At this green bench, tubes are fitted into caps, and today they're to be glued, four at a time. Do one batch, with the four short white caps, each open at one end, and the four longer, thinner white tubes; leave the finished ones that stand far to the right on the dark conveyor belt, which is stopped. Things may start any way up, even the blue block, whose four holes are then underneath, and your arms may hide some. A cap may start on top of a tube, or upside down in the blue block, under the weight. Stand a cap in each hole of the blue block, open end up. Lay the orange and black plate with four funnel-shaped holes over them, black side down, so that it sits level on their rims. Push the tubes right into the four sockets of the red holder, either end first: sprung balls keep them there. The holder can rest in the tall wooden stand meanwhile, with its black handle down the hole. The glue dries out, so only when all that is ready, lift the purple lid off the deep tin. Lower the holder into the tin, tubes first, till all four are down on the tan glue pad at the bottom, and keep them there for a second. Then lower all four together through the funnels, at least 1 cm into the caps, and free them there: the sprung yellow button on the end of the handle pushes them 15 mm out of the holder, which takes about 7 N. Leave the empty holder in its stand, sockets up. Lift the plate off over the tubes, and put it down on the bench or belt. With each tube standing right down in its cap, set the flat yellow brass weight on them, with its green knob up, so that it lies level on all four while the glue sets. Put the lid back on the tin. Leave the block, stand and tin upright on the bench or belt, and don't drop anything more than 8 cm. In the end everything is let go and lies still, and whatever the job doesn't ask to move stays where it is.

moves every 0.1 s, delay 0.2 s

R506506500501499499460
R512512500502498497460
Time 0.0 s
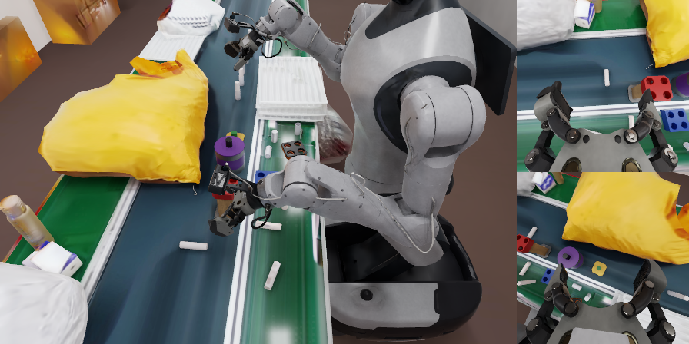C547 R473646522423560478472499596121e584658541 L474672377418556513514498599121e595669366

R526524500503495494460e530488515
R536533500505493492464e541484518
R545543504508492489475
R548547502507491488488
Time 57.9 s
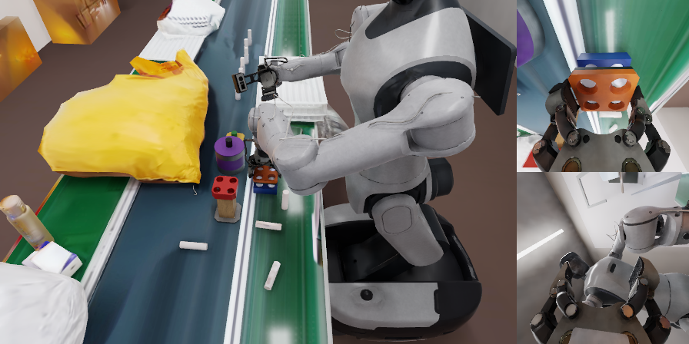C547 R505644482488461409524588459105e591655545 L509718447501600501600499491095e525631376

hold
L501501500500500500514
L501501500500500500513
L500500500500500500511
hold
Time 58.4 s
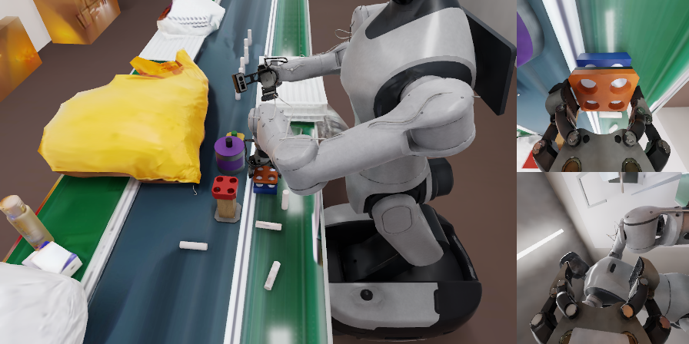C547 R505644482488461409524588459105e591655545 L509718447501600501600499491100e525631376

hold
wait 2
L501496500
L501491500
L502480498501500500500
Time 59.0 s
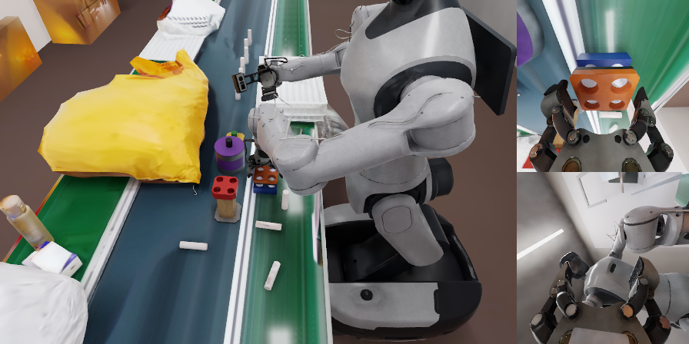C547 R505644482488461409524588459105e591655545 L509718447501600501600499491106e525630376

L501471494502499500500e491478484
L507466483505498500460e492474466
L511465472507497501460
L520477459509496500460
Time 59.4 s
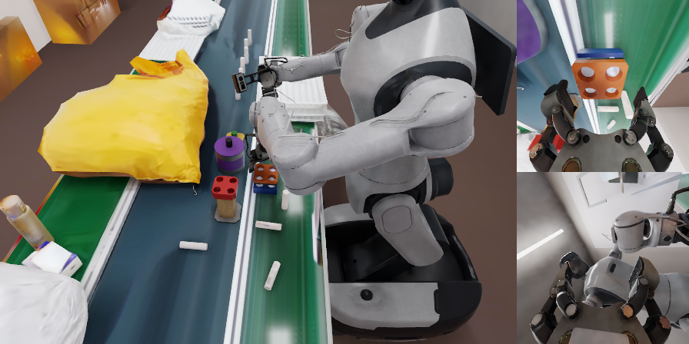C547 R505644482488461409524588459105e591655545 L511709446501600504600499492100e523626370

L526486453511496500474
L526503452510496500486
L526514457510496499495
L521517468507497498500
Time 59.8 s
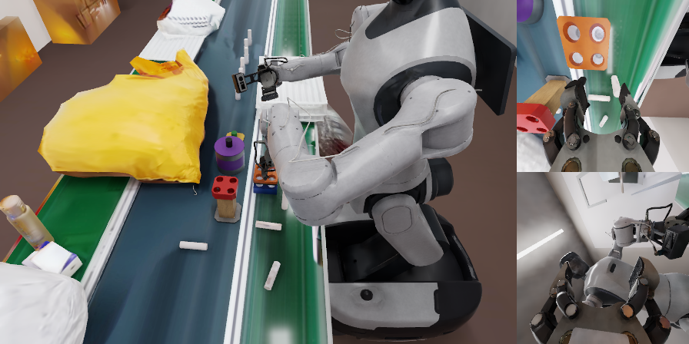C547 R505644482488461409524588459105e591655545 L518701430500598518600501497053e527621347

L514515478503498498500
L507508491
L504504496
hold
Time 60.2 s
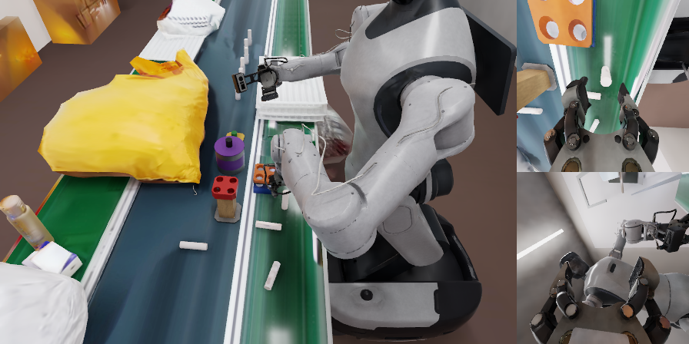C547 R505644482488461409524588459105e591655545 L524706419500597526600500501050e537621332

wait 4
L500503501
L501506503
L501512504
L501517506
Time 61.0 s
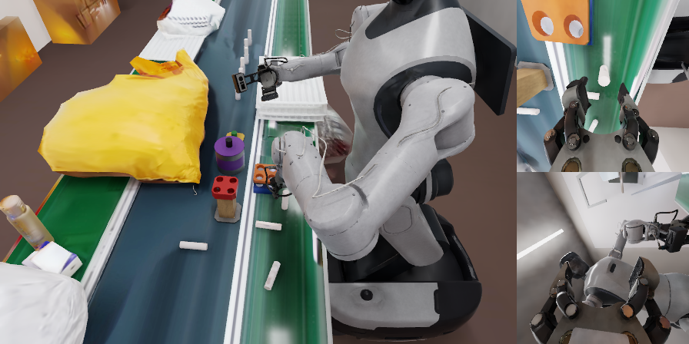C547 R505644482488461409524588459105e591655545 L525708419500597526600499501050e537622331

L501519506
L502518506
L501513505
L501509503
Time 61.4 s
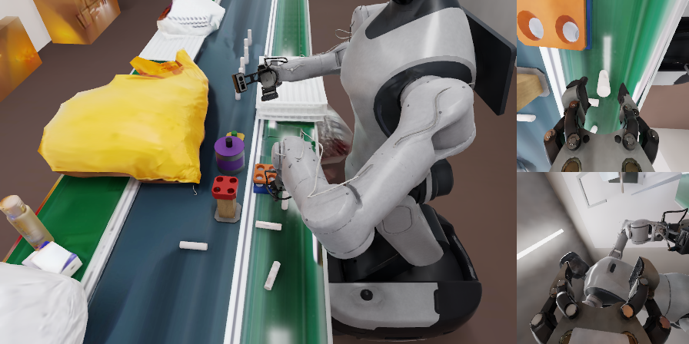C547 R505644482488461409524588459105e591655545 L525714421500596526600499501050e537625334

L500504502501500500460
L500501501501500500460
L500500500500500500463
L500501499500499500479
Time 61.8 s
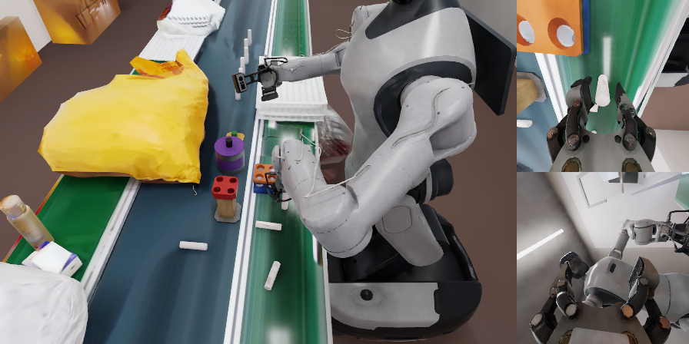C547 R505644482488461409524588459105e591655545 L526717422501596527600499501030e536627335

L499501499500499500479
L500500499499500500479
hold
hold
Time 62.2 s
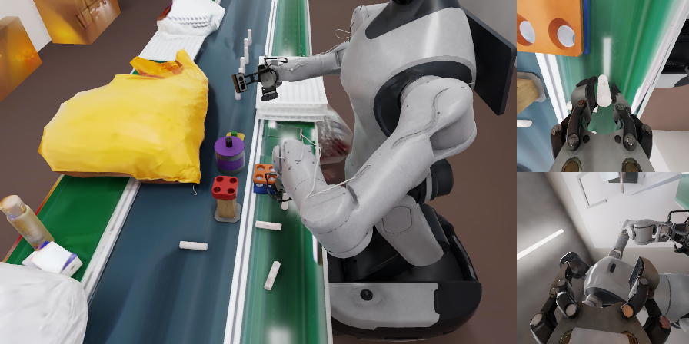C547 R505644482488461409524588459105e591655545 L526717422500596527600499501022e537627335

hold
hold
hold
hold
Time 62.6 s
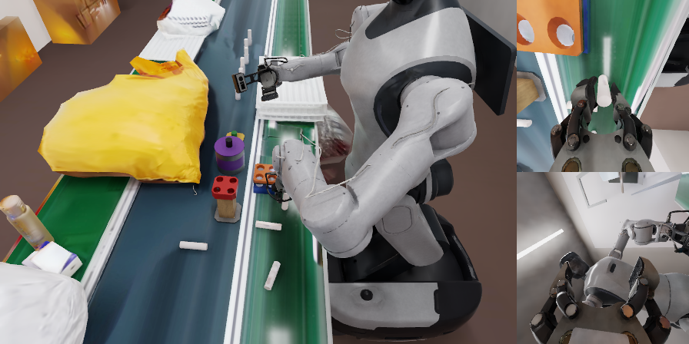C547 R505644482488461409524588459105e591655545 L526717422500596527600499501022e537627335

L499496500
L499492500
L496478500502499502490
L493466500504499503490
L487453499505498505490
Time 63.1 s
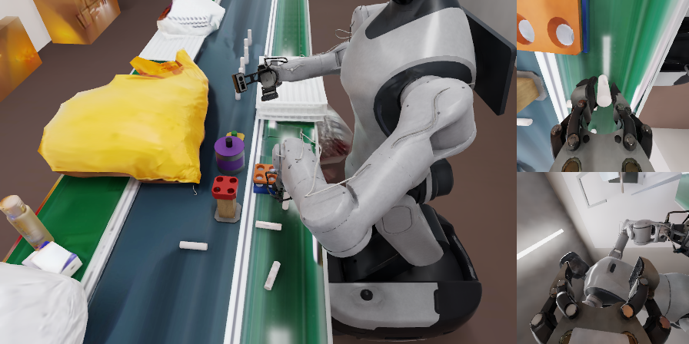C547 R505644482488461409524588459105e591655545 L526715422501597526600499501022e537626334

L483444498506497506490
L476441496507497507490
L471442494507497508490e515483479
L462452491507497508490e515488482
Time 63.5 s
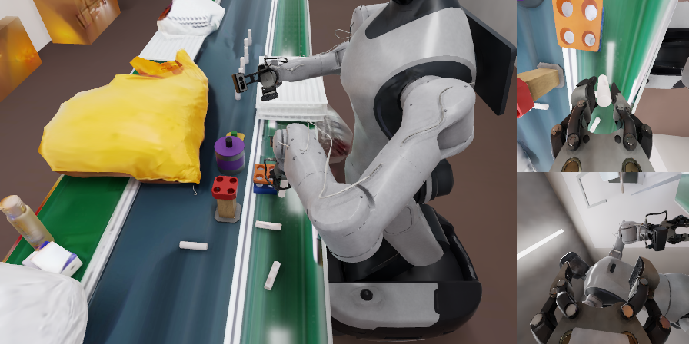C547 R505644482488461409524588459105e591655545 L521696421494594533600504504022e539618328

L455460490507497508490
L446475486507496507490
L441484486507496507490
L438494483506495507490
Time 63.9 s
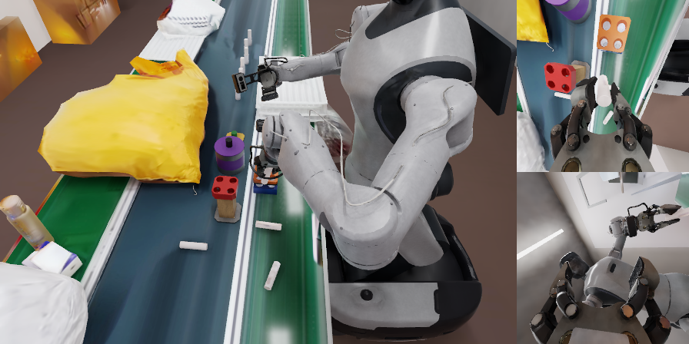C547 R505644482488461409524588459105e591655545 L506679418484590541599514508022e543613321

L438498483506496508490
L448501485505496506490e499511504
L459503489504497504490e498513505
L475504495504499502490
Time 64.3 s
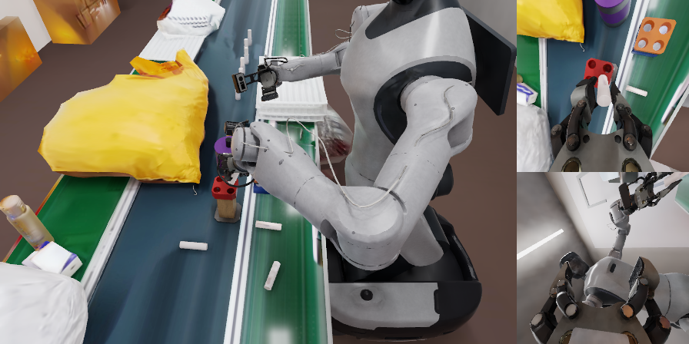C547 R505644482488461409524588459105e591655545 L482677412473584548596523515022e544612321

L485504496502499502490
L494502499
hold
hold
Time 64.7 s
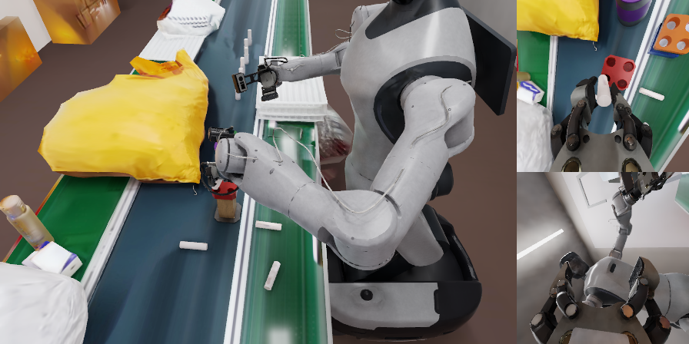C547 R505644482488461409524588459105e591655545 L473679409469581550595525518022e544615322

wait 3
L500501501
L501502501
L501503501
L501505501
L502506501
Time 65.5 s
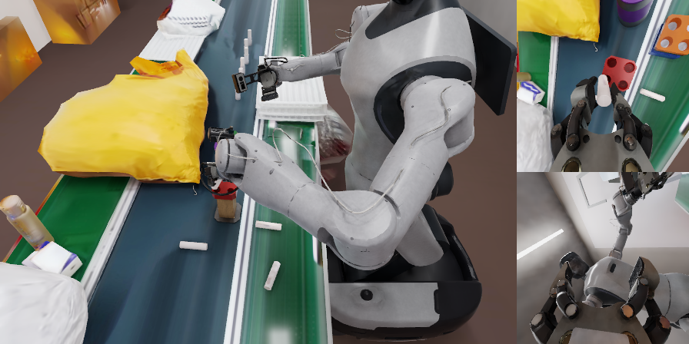C547 R505644482488461409524588459105e591655545 L472679409469580551595526518022e543616322

L503507499
L503506498499500499490
L503505498499500498490
L502503499497500495490
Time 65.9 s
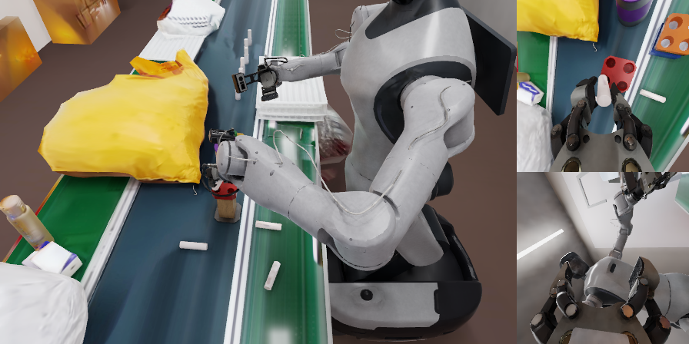C547 R505644482488461409524588459105e591655545 L473681410469580551595526518022e543616323

L501502500495500493490
L496500502493500492490
L495500503492500490490
L494500504492500489490
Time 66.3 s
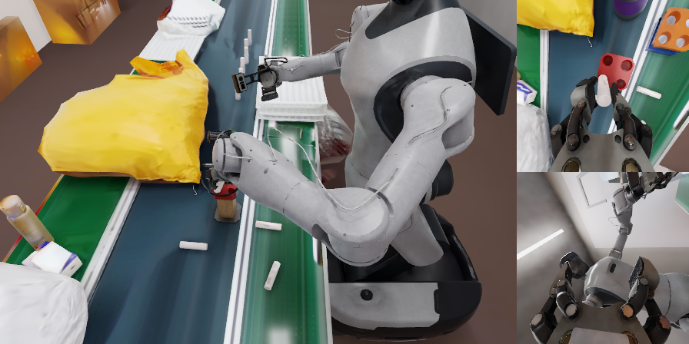C547 R505644482488461409524588459105e591655545 L473682409475585546597519517022e540616325

L494501504492501489490
L494501504492501490490
L495502504492500490490
L495503504494500492490
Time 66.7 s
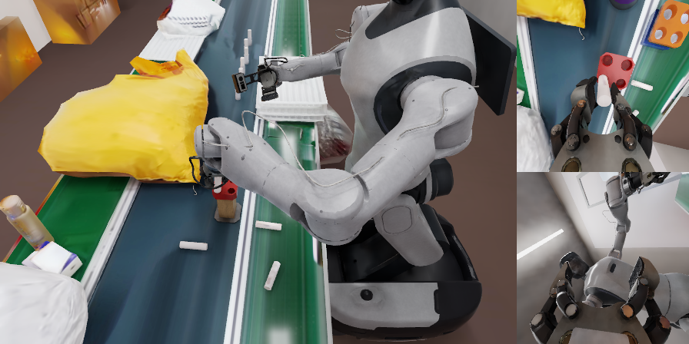C547 R505644482488461409524588459105e591655545 L472682411489593536599505515022e532614335

L496504503496500495490
L498506502498500497490
L498507501
L499506500
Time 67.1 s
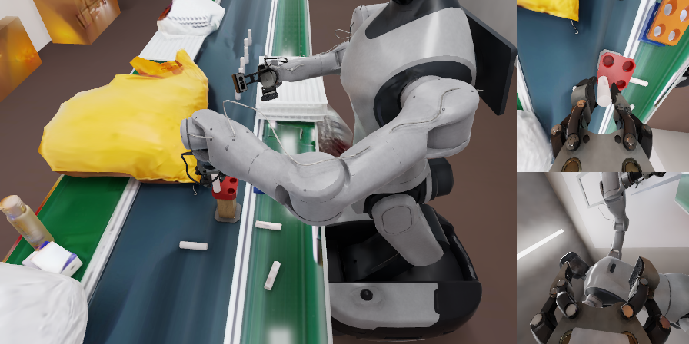C547 R505644482488461409524588459105e591655545 L470684412499596529599497515022e526613343

L500505500
L501503499
L501502499
L501502499
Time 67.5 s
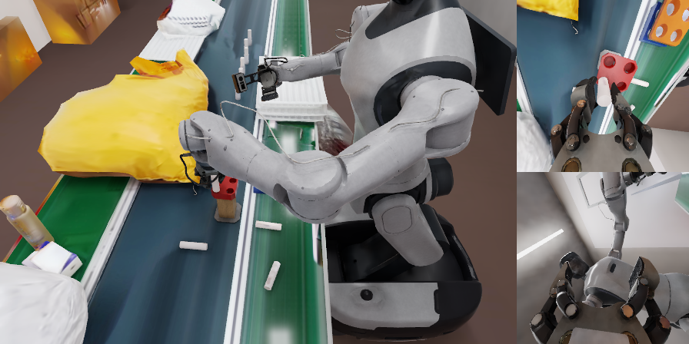C547 R505644482488461409524588459105e591655545 L469685412499596529599496515022e526614344

L501502499
L501502499
L501502499
L501502499
L501502499
L501502499
L501502499
L501502499
L501502499
L501502499
L501502499499500500518
L501502499499500500518
L501502499499500500515
hold
L500498501
L500498501
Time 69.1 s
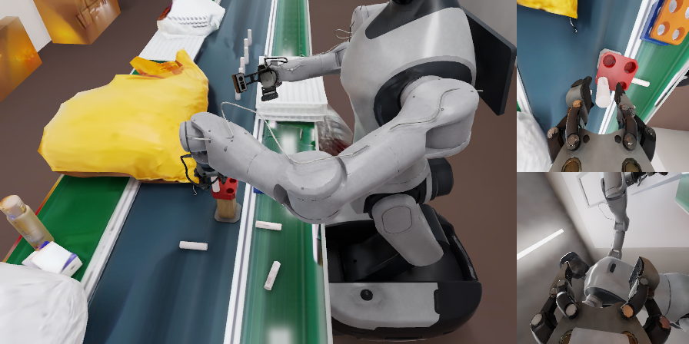C547 R505644482488461409524588459105e591655545 L470686412499596528599496515038e526614344

L500498501
L500494500
L500490498
L502484493
L505480487499501501500
L515482477496504501512
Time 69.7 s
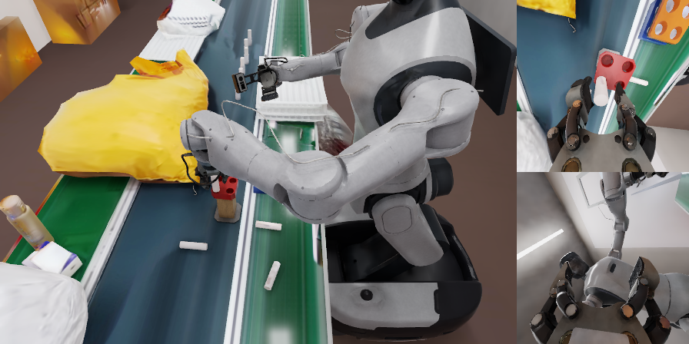C547 R505644482488461409524588459105e591655545 L471685412500596527599496515038e526613343

L525486470494506501512
L535492461492508502507
L541495457491510502500e525480464
L544498455490510502500e528479465
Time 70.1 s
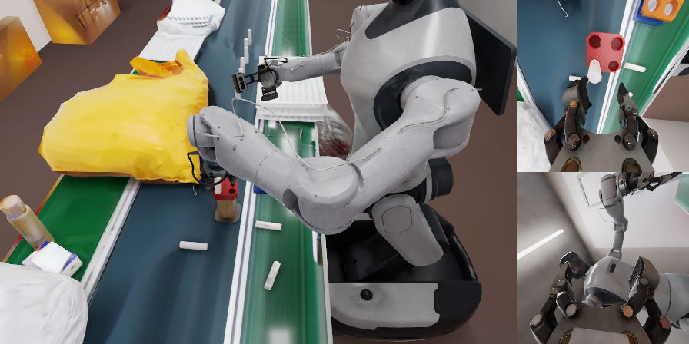C547 R505644482488461409524588459105e591655545 L478679402500598521600498509049e531609334

L543499455489510502500
L542509457489510502500
L539518460490510502500
L536533465490510501500
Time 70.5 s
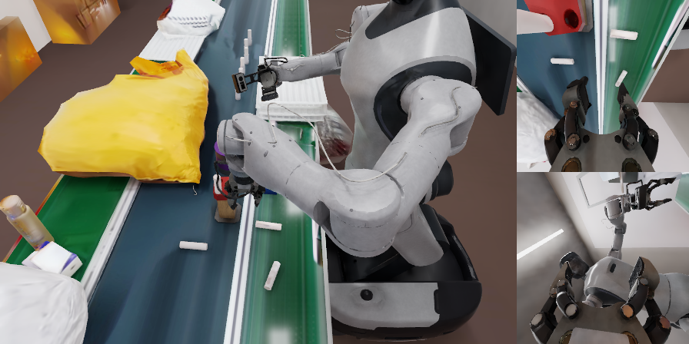C547 R505644482488461409524588459105e591655545 L495679383499600506600501494049e542603321

L532542470490510501500e514506491
L527551478490510500500e504511499
L522555481489509500500
L518555487490509500500
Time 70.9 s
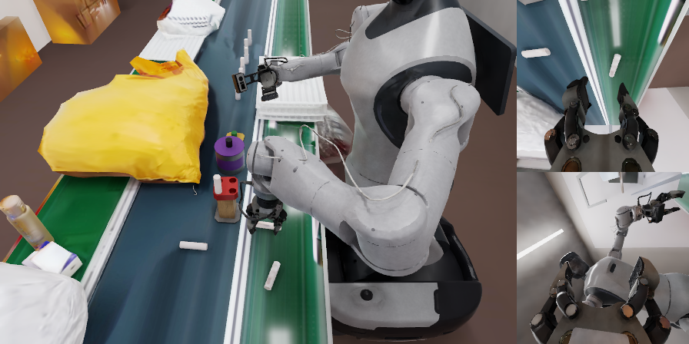C547 R505644482488461409524588459105e591655545 L507693370495599491598503479049e549606316

L516552490492508500500
L511537493494506500500
L508525495496504499500
L502511498
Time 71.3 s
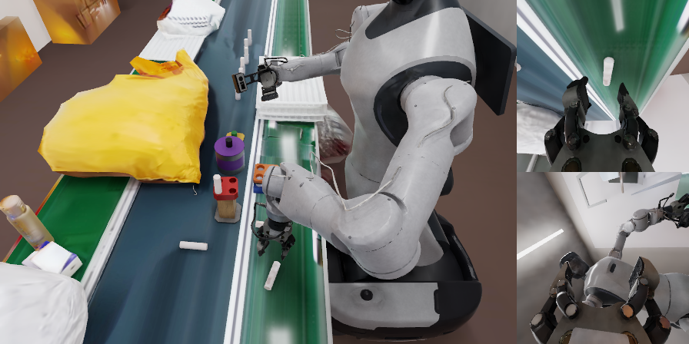C547 R505644482488461409524588459105e591655545 L513713364491597479594501467049e548613318

L501503499
L500500501
hold
L499503500
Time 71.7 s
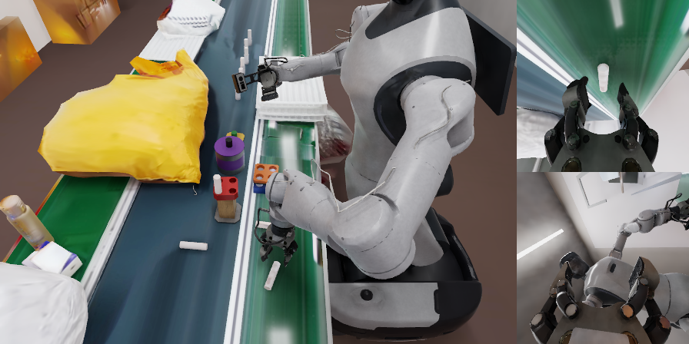C547 R505644482488461409524588459105e591655545 L514718363491597477593500464049e547616320

L499506499
L499513498
L499518497
L499519496
L499518496
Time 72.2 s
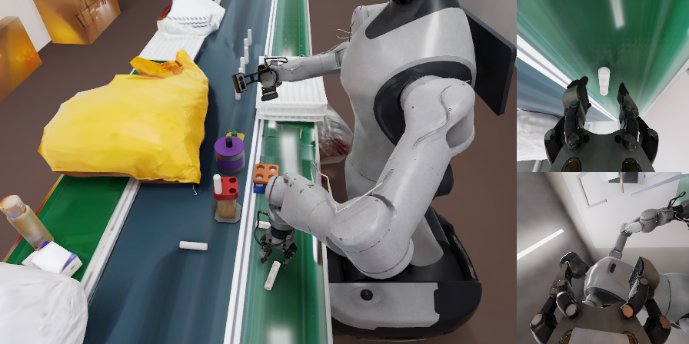C547 R505644482488461409524588459105e591655545 L514721363491597477593500464049e546617320

L499513497
L500508498
L499503499500500500460
L499501500500501500460
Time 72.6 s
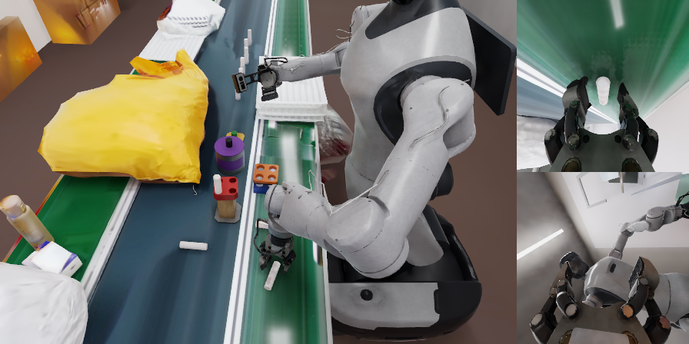C547 R505644482488461409524588459105e591655545 L514728361491597477593500464049e546620322

L499500500500500500463
L500500500500500500481
L500499500500500500481
L500499500500500500481
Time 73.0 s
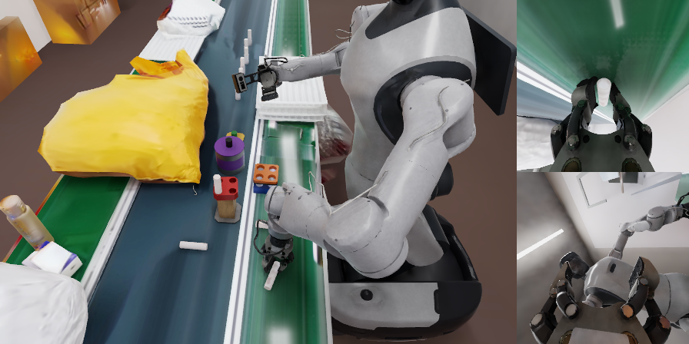C547 R505644482488461409524588459105e591655545 L514728361491597477593500464021e546620322

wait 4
L499495500
L500491500501499500490
L501477503504494502490
L501465505506490504490
L502451510511485507490
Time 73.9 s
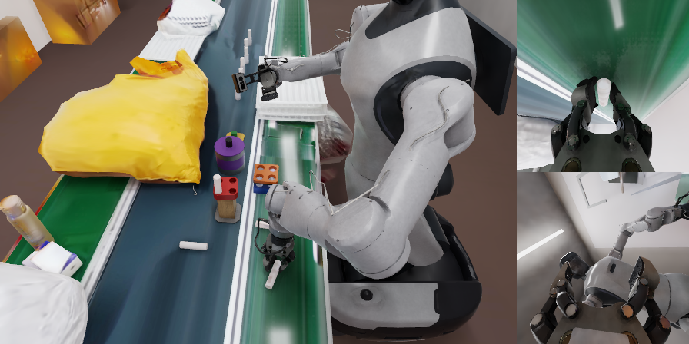C547 R505644482488461409524588459105e591655545 L515726362491597478594500465020e547619320

L504443513515480509490
L504439515516478510490
L503438516516477510490
L498441523517477511490
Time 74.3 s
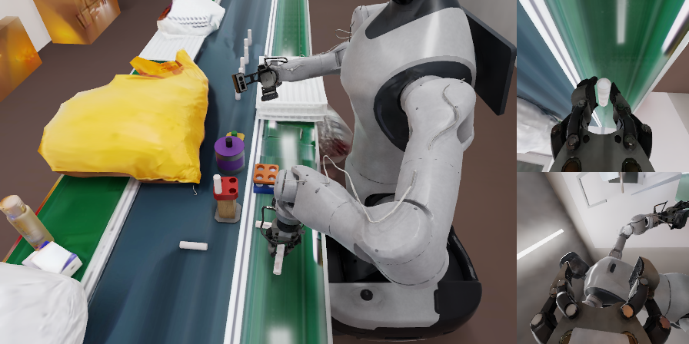C547 R505644482488461409524588459105e591655545 L517707366486599492599513490020e557610312

L493445528517477511490
L485454536516477510490
L477462541516477510490
L470476548517479510490e473517511
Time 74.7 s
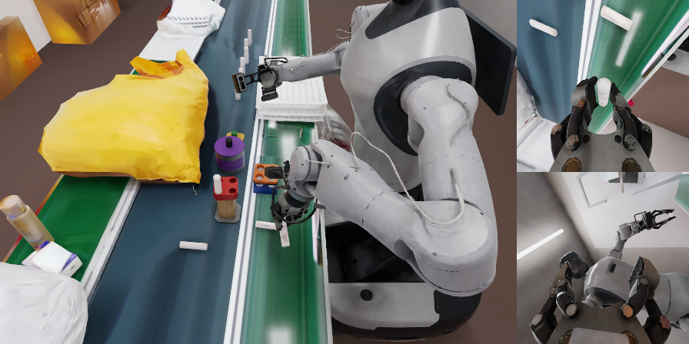C547 R505644482488461409524588459105e591655545 L517685376472596508592524530020e567604307

L465486551517479510490e465526518
L462497550517478509490
L459501549517478509490
L455503545516478509490
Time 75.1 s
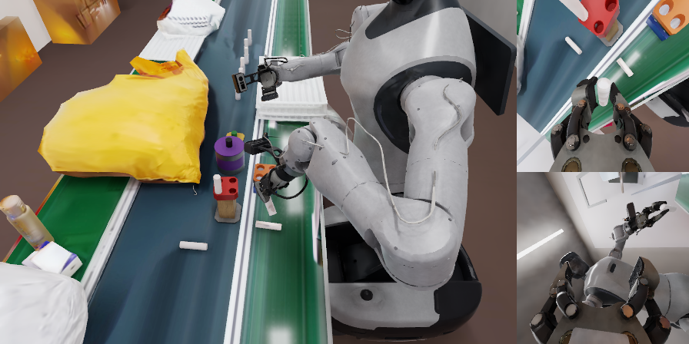C547 R505644482488461409524588459105e591655545 L504676396454587517572525565020e557610312

L452503543516478509490
L449501538517478509490e480546539
L448500534517478509490e490552543
L455502526515480507490
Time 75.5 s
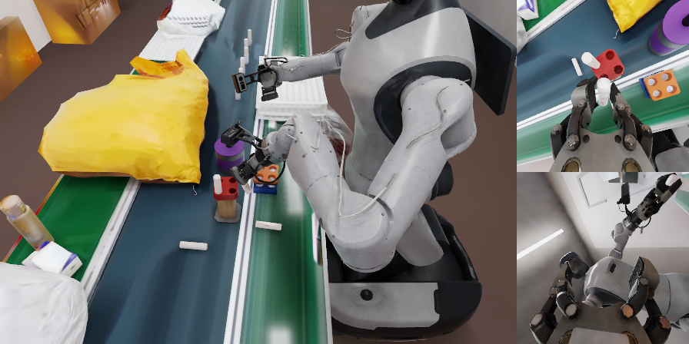C547 R505644482488461409524588459105e591655545 L485677414436575518543514589020e544623326

L462503521512484506490
L477506511508489503490
L489508506505494500490e512526521
L495505501502497500490e508515511
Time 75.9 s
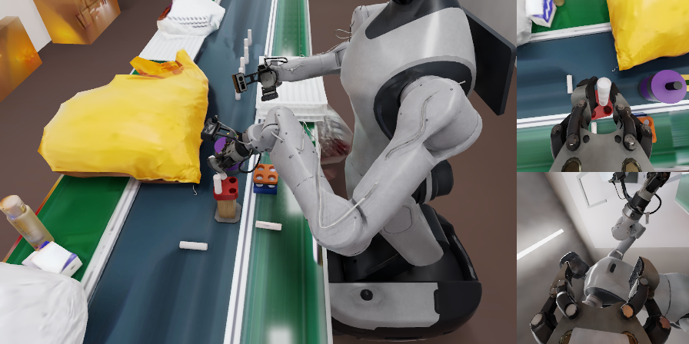C547 R505644482488461409524588459105e591655545 L467676424424564514518500598020e543642341

L498503500
hold
hold
hold
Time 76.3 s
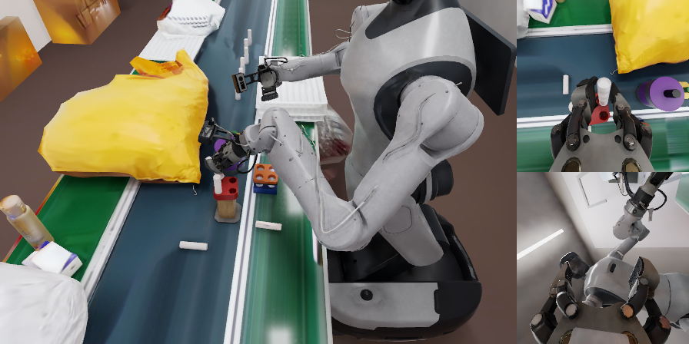C547 R505644482488461409524588459105e591655545 L465678425424564513514497599020e546648346

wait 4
L500499499
L499498497
L499499495
L499499495e513513505
L500501497e515517508
L501504500
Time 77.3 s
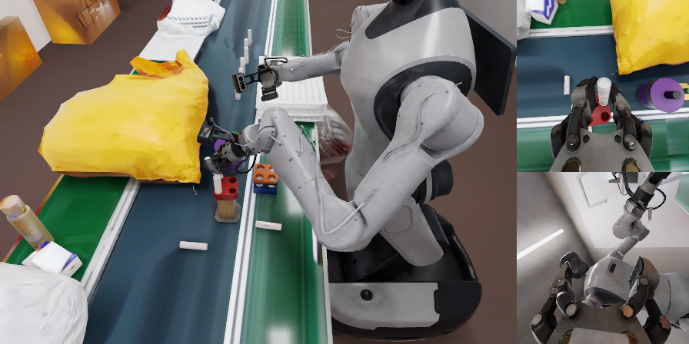C547 R505644482488461409524588459105e591655545 L464677424423563512514497599020e547648346

L501504500
L500503500e511511508
L499504500e513514512
L499507501
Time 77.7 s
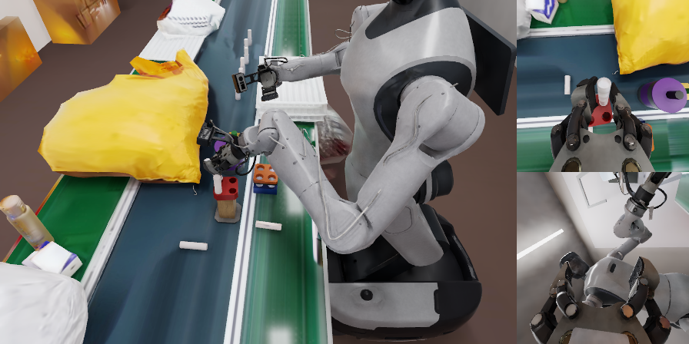C547 R505644482488461409524588459105e591655545 L464678423423563513514497599020e550652348

L498505500500500501490
L498503500500500503490
L501502500501500506490e522515509
L503502500501500508490e530519510
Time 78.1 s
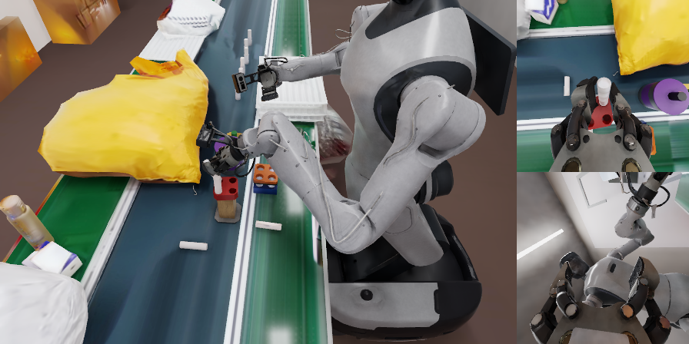C547 R505644482488461409524588459105e591655545 L463680424423562513514497599020e555656351

L508503500503500510490
L508501500503500512490
L509502499502500512490
L509503499501500511490e533511504
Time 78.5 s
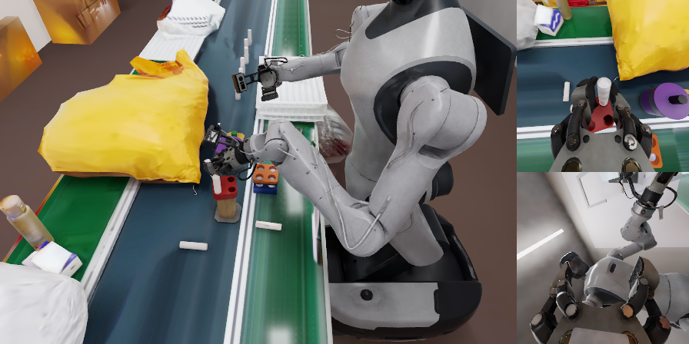C547 R505644482488461409524588459105e591655545 L464679424415550514514496599020e564662353

L509504498501500511490e534511507
L509505498502500510490
L508507498501500508490
L506508499501500506490
